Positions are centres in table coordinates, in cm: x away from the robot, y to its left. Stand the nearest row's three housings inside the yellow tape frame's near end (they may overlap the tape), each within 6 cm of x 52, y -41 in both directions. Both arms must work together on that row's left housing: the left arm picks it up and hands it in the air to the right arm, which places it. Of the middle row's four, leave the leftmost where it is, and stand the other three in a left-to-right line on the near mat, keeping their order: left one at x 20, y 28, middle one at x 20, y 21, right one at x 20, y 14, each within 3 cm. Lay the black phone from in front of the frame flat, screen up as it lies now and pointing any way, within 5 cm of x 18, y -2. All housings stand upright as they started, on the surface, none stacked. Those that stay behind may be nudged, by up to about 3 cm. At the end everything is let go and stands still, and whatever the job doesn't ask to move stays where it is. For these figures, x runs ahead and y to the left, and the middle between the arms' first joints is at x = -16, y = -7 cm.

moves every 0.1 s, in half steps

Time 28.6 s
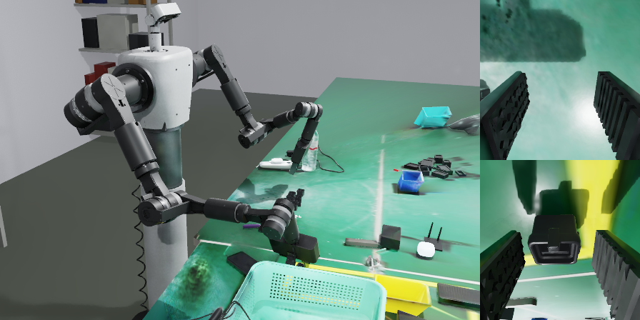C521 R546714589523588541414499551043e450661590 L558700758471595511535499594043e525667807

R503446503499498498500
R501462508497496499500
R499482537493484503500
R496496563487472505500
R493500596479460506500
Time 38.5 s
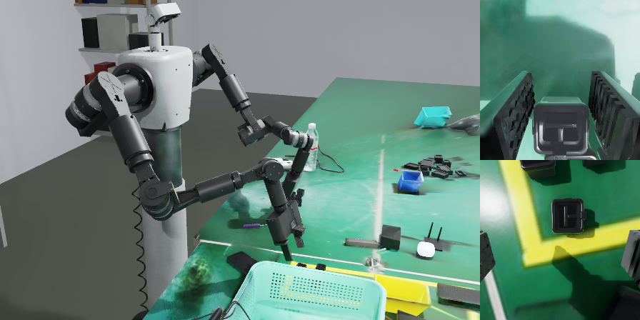C521 R540706594528595486447503415081e441654572 L543716707470595511534499594036e527655776

R376506523517536528500e467536508 L505498496
R377510525518534525500 L503500497500500500489
R379508524520532525500 L502500499500500500489
R397508517518528519500 L500500500500500500494
R419508511514522514500 L500500500500500500495
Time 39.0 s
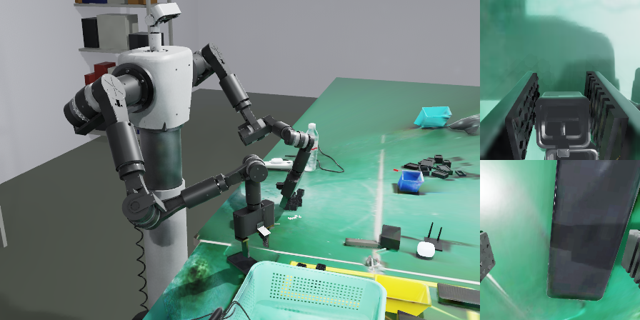C521 R510707601504600498424501435081e432661572 L543716707470595511534499594029e528654776

R452506507508514510500
R477504502504506505500e489512504 Le508494504
R492500501 L499500498500500500506e508494504
hold
hold
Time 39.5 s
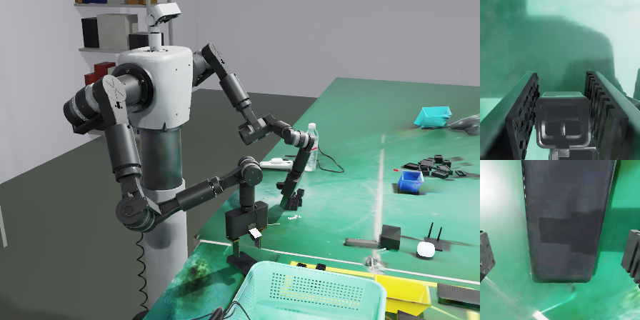C521 R505708601500600500421500439081e429663572 L543716706470595511534500594029e528653776

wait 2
R502502493500502500500 L500490500
R502506489500504500500 L500480500
R501516485500506500500 L502456499
R502524482500508500500 L502438499
R500536489 L498450505
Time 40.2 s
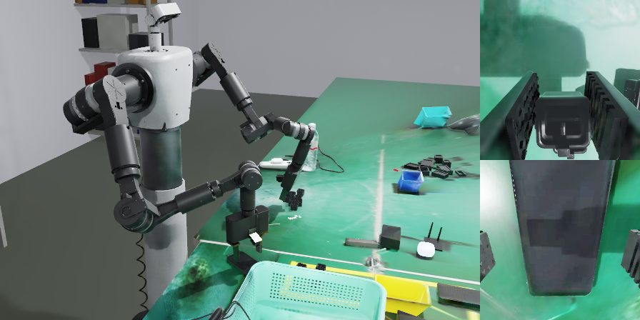C521 R506711598501600501419501442081e428664572 L543707707471595511534499594029e530652777

R499542498 L495472515
R496536501 L480490548
R496532501 L464498580
R498520501 L451506610
R498510501 L444508625
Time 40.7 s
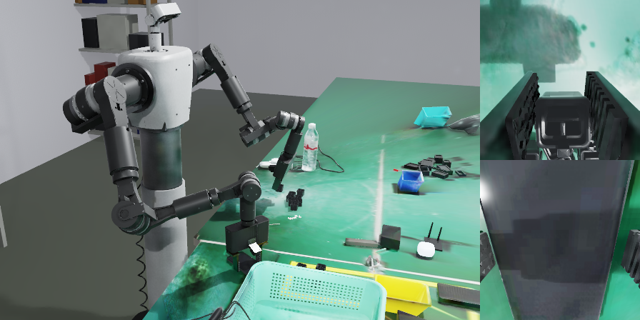C521 R505718597500600500418500443081e425666573 L535703724471595511534500594029e528661791

R500504500500500500475 L449516609
R500502500500500500475 L454522588501502502500
R500502500500500500487 L463534554e461542549
R500502500500500500487 L471546532e460538530
R499500498500500500487 L471546515
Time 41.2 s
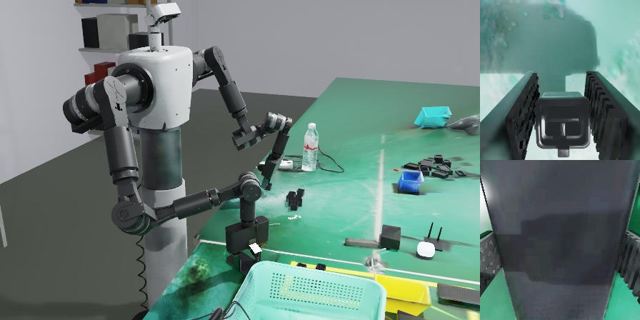C521 R506719597501600500418501443070e425666573 L526711740471595511534500594029e521671807

L474542510
L485528506
L491516503
L494506502500500500514
L498504501500500500514e485510495
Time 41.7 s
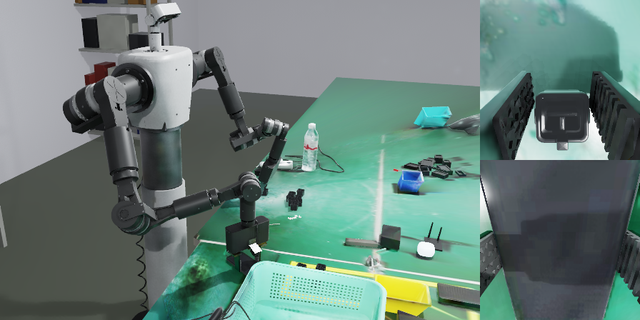C521 R506719597501600500418501443070e425666573 L523716741471595511534499594039e517674810

L498502501500502500506e487508494
L495500498
hold
hold
R500490500 L504492499
R500480500 L509482497
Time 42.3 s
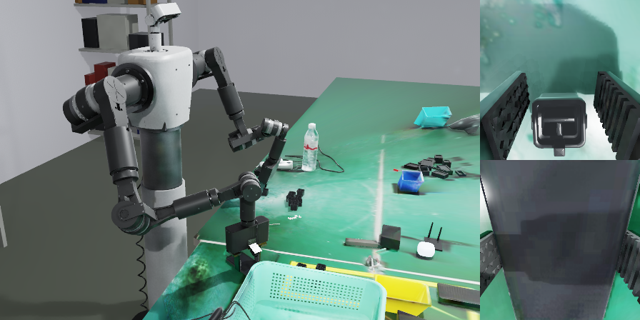C521 R505718597500600500418500443070e425666573 L523715742470595512535499594042e517674809

R500452500 L520458490
R502428499 L529436487
R506438504 L534448483
R505460509 L532468482
R503482537500508500490 L548490467499504498500
